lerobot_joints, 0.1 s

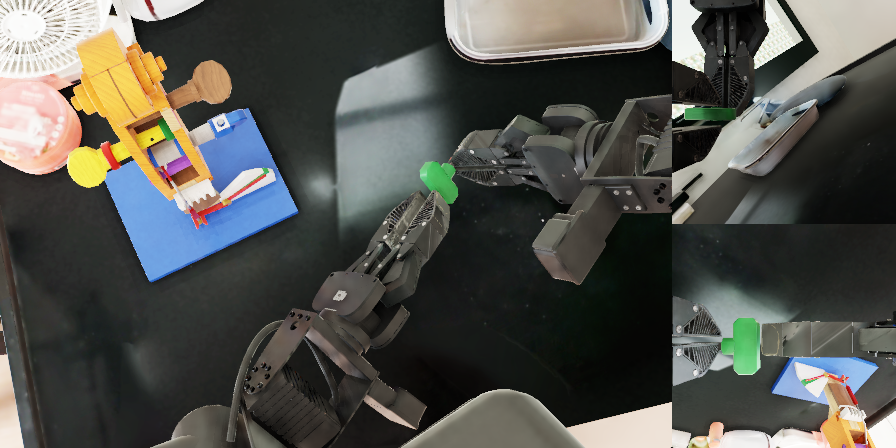R joints 33 -34 -26 -148 27 -4 78, 317 -212 168, 43 44 -79, 78 27 57, 7. L joints -49 40 -104 -132 -91 26 -28, 285 -154 171, 46 -85 -23, 42 44 -79, 20. Camera 190 1 928, 16 -8 -98, -46 -89 0
{"right_j1.pos": 32.5, "right_j2.pos": -34.4, "right_j3.pos": -26.1, "right_j4.pos": -147.5, "right_j5.pos": 27.5, "right_j6.pos": -3.8, "right_j7.pos": 77.7, "right_grip.pos": 6, "left_j1.pos": -48.7, "left_j2.pos": 40.5, "left_j3.pos": -103.6, "left_j4.pos": -131.5, "left_j5.pos": -91.2, "left_j6.pos": 25.9, "left_j7.pos": -27.5, "left_grip.pos": 19}

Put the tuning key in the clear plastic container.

{"right_j1.pos": 32.5, "right_j2.pos": -34.4, "right_j3.pos": -26.1, "right_j4.pos": -147.5, "right_j5.pos": 27.5, "right_j6.pos": -3.8, "right_j7.pos": 77.7, "right_grip.pos": 0, "left_j1.pos": -48.5, "left_j2.pos": 42.2, "left_j3.pos": -104.1, "left_j4.pos": -133.0, "left_j5.pos": -91.9, "left_j6.pos": 25.9, "left_j7.pos": -27.1, "left_grip.pos": 20}
